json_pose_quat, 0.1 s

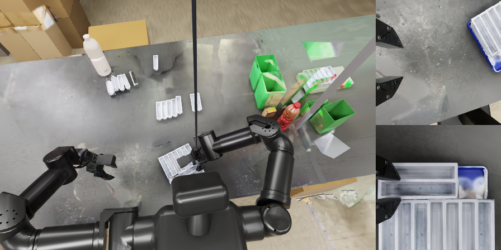R 334 -39 59, -5 9 -99, 92 40 -1, 28. L 310 400 173, -4 -26 -97, -98 18 0, 47. Camera -26 19 1268, 46 -2 -89, -9 -100 -2
{"right": {"position": [0.334, -0.039, 0.059], "rotation": [0.045, -0.549, -0.834, -0.026], "gripper": 0.028}, "left": {"position": [0.310, 0.400, 0.173], "rotation": [0.100, 0.636, -0.761, 0.085], "gripper": 0.047}}

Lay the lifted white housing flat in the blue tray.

{"right": {"position": [0.334, -0.038, 0.058], "rotation": [0.046, -0.549, -0.834, -0.026], "gripper": 0.041}, "left": {"gripper": 0.046}}
